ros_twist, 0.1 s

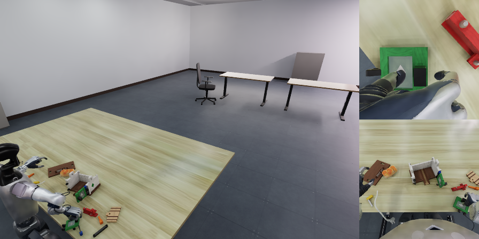R 156 -250 42, 2 7 -100, 84 -54 -2, 39, tips -2 70 136, -1 122 134, -11 81 87, -26 81 86, -39 85 77. L 240 250 214, 76 -24 -60, 64 16 75, 43, tips 0 70 136, -1 127 135, 12 82 88, 27 82 88, 40 85 79. Camera -206 -1270 1109, 76 50 -41, 55 -84 0

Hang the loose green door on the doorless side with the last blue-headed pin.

right_twist: {linear: {x: -0.010, y: 0.002, z: -0.003}, angular: {x: 0.00, y: 0.03, z: 0.00}}
right_gripper: {position: 0.037}
right_thumb: {thumb_x: 0.000, thumb_y: 0.000, thumb_z: 0.000}
right_index: {index_x: 0.000, index_y: 0.000, index_z: 0.000}
right_middle: {middle_x: 0.000, middle_y: 0.000, middle_z: 0.000}
right_ring: {ring_x: 0.000, ring_y: 0.000, ring_z: 0.000}
right_little: {little_x: 0.000, little_y: 0.000, little_z: 0.000}
left_twist: {linear: {x: 0.000, y: 0.000, z: 0.000}, angular: {x: 0.00, y: 0.00, z: 0.00}}
left_gripper: {position: 0.046}
left_thumb: {thumb_x: 0.000, thumb_y: 0.000, thumb_z: 0.000}
left_index: {index_x: 0.000, index_y: 0.000, index_z: 0.000}
left_middle: {middle_x: 0.000, middle_y: 0.000, middle_z: 0.000}
left_ring: {ring_x: 0.000, ring_y: 0.000, ring_z: 0.000}
left_little: {little_x: 0.000, little_y: 0.000, little_z: 0.000}
